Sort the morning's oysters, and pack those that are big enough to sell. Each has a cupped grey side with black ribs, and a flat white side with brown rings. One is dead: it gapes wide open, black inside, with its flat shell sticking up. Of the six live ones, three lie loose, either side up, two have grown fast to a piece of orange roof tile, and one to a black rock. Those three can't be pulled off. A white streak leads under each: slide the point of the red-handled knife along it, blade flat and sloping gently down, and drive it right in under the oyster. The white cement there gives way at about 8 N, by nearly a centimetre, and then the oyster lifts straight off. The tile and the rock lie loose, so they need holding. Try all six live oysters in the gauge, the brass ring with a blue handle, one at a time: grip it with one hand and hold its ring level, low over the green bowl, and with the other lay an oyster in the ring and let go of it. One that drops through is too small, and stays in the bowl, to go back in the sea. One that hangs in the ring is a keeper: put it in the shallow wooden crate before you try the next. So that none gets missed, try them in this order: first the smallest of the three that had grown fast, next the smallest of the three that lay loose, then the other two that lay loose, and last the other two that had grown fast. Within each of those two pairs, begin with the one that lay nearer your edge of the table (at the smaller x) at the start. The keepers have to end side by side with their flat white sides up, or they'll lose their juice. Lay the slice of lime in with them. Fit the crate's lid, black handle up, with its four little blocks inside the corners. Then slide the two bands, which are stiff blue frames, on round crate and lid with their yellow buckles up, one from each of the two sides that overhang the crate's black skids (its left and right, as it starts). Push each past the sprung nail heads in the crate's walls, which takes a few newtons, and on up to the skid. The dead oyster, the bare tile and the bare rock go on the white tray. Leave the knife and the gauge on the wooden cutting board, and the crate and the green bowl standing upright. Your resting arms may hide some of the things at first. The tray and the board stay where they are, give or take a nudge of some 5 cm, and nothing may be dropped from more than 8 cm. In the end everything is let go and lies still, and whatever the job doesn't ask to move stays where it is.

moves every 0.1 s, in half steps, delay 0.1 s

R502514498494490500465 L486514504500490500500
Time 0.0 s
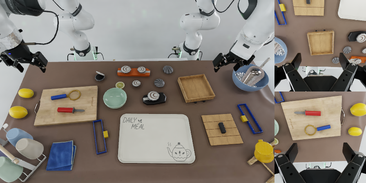C555 R393641373498600509400498501088e400589483 L599647380496599513400497491088e605591489

R504530498490480500465 L472526505498478500500
R508558498480460498466 L446554511496458500500
R512576504474446497483 L422574518494442500500
R518592514466432493500 L399594530494428500500
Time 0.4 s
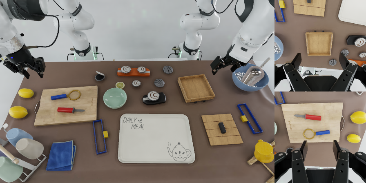C555 R393646369499600504401499490053e400588485 L595651379496599512402498479088e605590490

R521600524464424489500 L387602542492420498500
R525606529462420483500 L385604547492414498500
R529608531464418477500 L387604550492412498500
R527610527467418473500 L389604550492410498500
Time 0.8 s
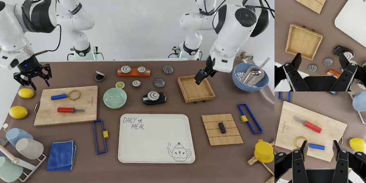C555 R395664367507599485415499448053e398586494 L577669382495600507421500438088e602590494

R528608523467420471500 L393604546492410498500
R528606517471420467500 L393604544492410498500
R530604511473420467500 L393604542494412496500
R526598503477424467500 L401598538496416496500
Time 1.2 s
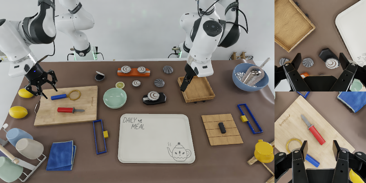C555 R398681370531593480444501417053e397586495 L559685387495600502457500410088e600589495

R524598493481428468500 L407594530496420494500
R522590488487436472500 L422586520496430492500
R520580484491442474500 L430580514498436494500
R516558478494454478500 L444564509498450494500
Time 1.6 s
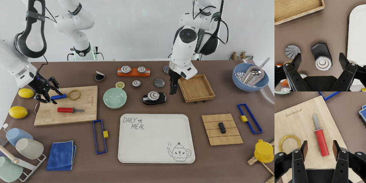C555 R401695372550586486473500404053e397588487 L547697392497600501491500400088e597590493

R513542476496462482500 L456552503498460496500
R508526478496472486500 L470538501496470496500
R506516480496480488500 L476526497496478496500
R504504484496488490500 L484514498496486498500
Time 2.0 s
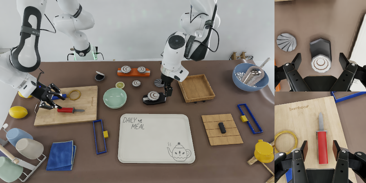C555 R402703371558581496492501400053e398592475 L540705393499600501511501401088e596591489

R504496488496494492500 L490508496496492498500
R504492488498496494500 L494502494496496498500
R504490490 L494502494
R504490490 L494502494
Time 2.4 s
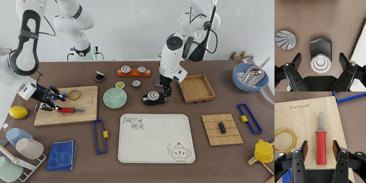C555 R403704370560580497495500400053e398593472 L539706394499600501515502401088e595592488

R502492490 L494502494
R502496492 L494502496
R500498494 L496502498
hold
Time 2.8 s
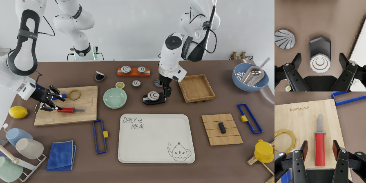C555 R403703369561579497496500400053e398593471 L538706393500600500515500401088e595592488

hold
hold
hold
hold
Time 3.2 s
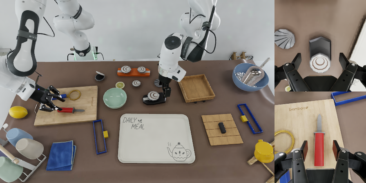C555 R403703369561579497496500400053e398594470 L538706393500600500515500401088e595592487

hold
R502520502500502500500 L502520498
R504542502 L500542498
R504558504 L500562500
R500566504 L500570504
R500562504 L502566506
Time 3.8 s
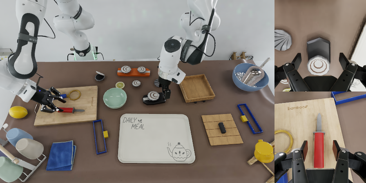C555 R403707369562578498496500400053e399595468 L538711392500600499515499401088e595593485

R500542504 L502544506
R502528502 L504532506
R502516502 L504524506
R504512502 L504520508
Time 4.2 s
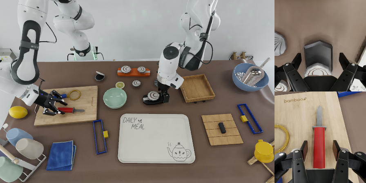C555 R403713369562578498496501400053e399597465 L538719392500600500515500401088e594595480

R504512502 L504522508
R504514502 L504522508
R504516504 L504518506
R504514504 L504518506
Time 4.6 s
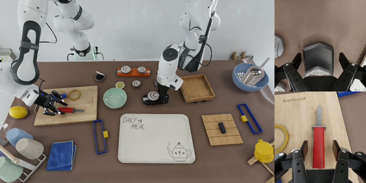C555 R403714369562578498496501400053e399597464 L538722392500600500515500401088e593595479

R504512504 L504518506
R504510504 L504514506
R504510504 L506510508
R504508504 L506506508
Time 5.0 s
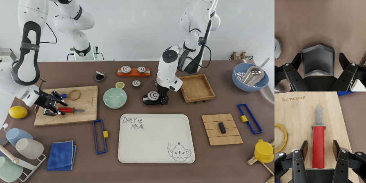C555 R403715369562579498496500400053e400597464 L538724392500600500515500401088e593596477

R502502504 L506502506
R500498504 L506502506
R498494502 L504500506
R500492502 L504500506
